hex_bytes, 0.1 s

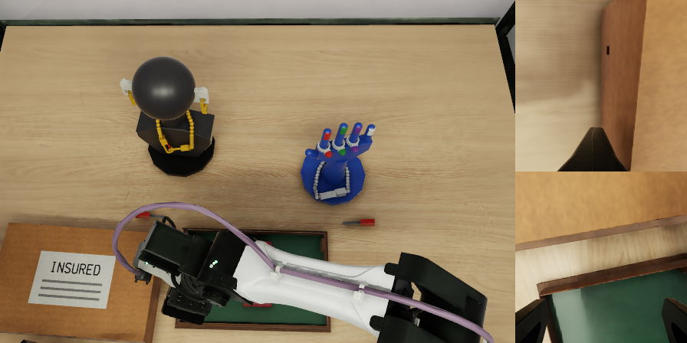R -116 804 148, -35 93 6, 23 2 97, 78. L -456 813 171, 26 96 11, 97 -25 -7, 0. Camera 871, 1 92 40, 100 -1 0

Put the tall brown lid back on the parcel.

8137FA8278098027E124D800800800800800800FFF
